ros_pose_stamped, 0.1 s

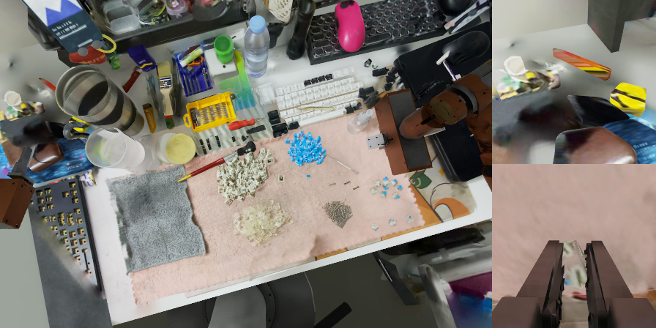R 469 -351 14, 3 -12 -99, 98 20 1, 8. L 421 465 129, 93 0 -36, -1 -100 -3, 84. Camera 322 -42 694, 14 2 -99, 1 -100 -2
right_pose: {position: {x: 0.4689, y: -0.3514, z: 0.0136}, orientation: {x: 0.631, y: 0.774, z: -0.037, w: 0.050}}
right_gripper: {position: 0.0075}
left_pose: {position: {x: 0.4210, y: 0.4654, z: 0.1290}, orientation: {x: -0.825, y: 0.014, z: -0.564, w: 0.010}}
left_gripper: {position: 0.0840}

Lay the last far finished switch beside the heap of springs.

right_pose: {position: {x: 0.4692, y: -0.3514, z: 0.0136}, orientation: {x: 0.631, y: 0.774, z: -0.037, w: 0.050}}
right_gripper: {position: 0.0018}
left_pose: {position: {x: 0.4225, y: 0.4666, z: 0.1312}, orientation: {x: -0.825, y: 0.014, z: -0.565, w: 0.010}}
left_gripper: {position: 0.0838}
